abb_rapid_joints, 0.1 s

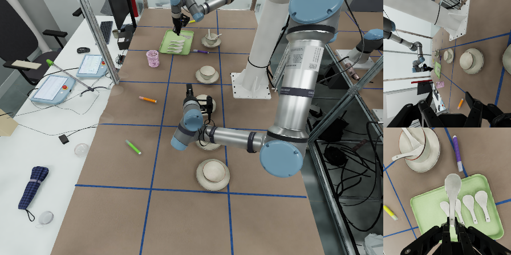R joints 56 -72 96 -96 115 243, 555 -500 111, -1 -24 -97, 43 88 -22, 16. L joints -59 -96 -85 -208 -138 62, 425 377 271, 10 -89 -45, -6 44 -89, 87. Camera 385 1103 1016, 2 -57 -82, -100 -4 0
T_ROB_R: MoveAbsJ [55.9,-72.3,96.0,-96.1,115.4,242.7], vmax, fine, tool0;
T_ROB_R: g_MoveTo 16.3;
T_ROB_L: MoveAbsJ [-59.2,-96.2,-85.3,-208.5,-137.9,61.9], vmax, fine, tool0;
T_ROB_L: g_MoveTo 87.0;

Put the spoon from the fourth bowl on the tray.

T_ROB_R: MoveAbsJ [62.9,-72.4,80.6,-78.5,119.9,220.2], vmax, fine, tool0;
T_ROB_R: g_MoveTo 0.0;
T_ROB_L: g_MoveTo 87.6;
